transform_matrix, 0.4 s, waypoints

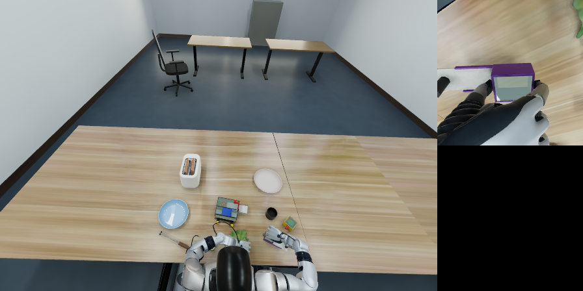R 230 -262 68, 16 -9 -98, 42 91 -1, 52, tips 11 67 137, 12 135 135, -5 80 89, -20 82 88, -33 86 82. L 151 -99 13, 0 5 -100, -16 -99 -5, 50, tips -8 68 135, -10 134 132, 7 81 87, 20 83 85, 34 87 79. Camera -50 65 1147, 68 1 -74, 6 -100 3
right matrix: -0.893 0.421 0.159 0.230 0.412 0.907 -0.086 -0.262 -0.181 -0.011 -0.983 0.068; gripper: 0.052; thumb: 0.011 0.067 0.137; index: 0.012 0.135 0.135; middle: -0.005 0.080 0.089; ring: -0.020 0.082 0.088; little: -0.033 0.086 0.082
left matrix: 0.988 -0.157 0.003 0.151 -0.157 -0.986 0.050 -0.099 -0.005 -0.050 -0.999 0.013; gripper: 0.050; thumb: -0.008 0.068 0.135; index: -0.010 0.134 0.132; middle: 0.007 0.081 0.087; ring: 0.020 0.083 0.085; little: 0.034 0.087 0.079

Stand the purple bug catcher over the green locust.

right matrix: -0.893 0.420 0.160 0.230 0.411 0.908 -0.086 -0.262 -0.181 -0.011 -0.983 0.068; gripper: 0.035; thumb: 0.011 0.066 0.137; index: 0.012 0.134 0.135
left matrix: 0.988 -0.154 0.006 0.152 -0.154 -0.987 0.053 -0.098 -0.002 -0.053 -0.999 0.013; gripper: 0.057; index: -0.010 0.136 0.132
